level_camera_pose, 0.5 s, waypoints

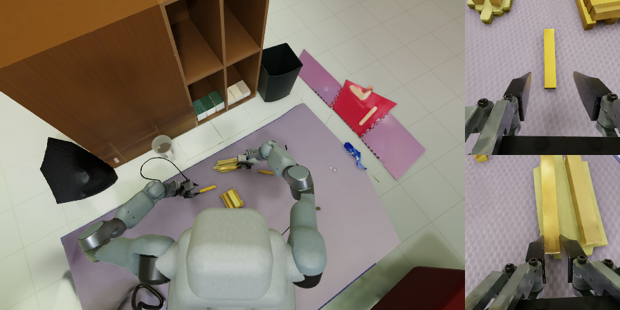R 16 1473 475, -57 82 -6, -10 0 99, 16. L -208 1437 328, 61 77 20, 32 0 -95, 46. Camera 1505, -1 94 35, 100 1 0
R504868369443582494490500599016 L448859332561577520532500405046

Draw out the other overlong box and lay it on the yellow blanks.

R504868369443582495490499599013 L448859332561577520532500405045
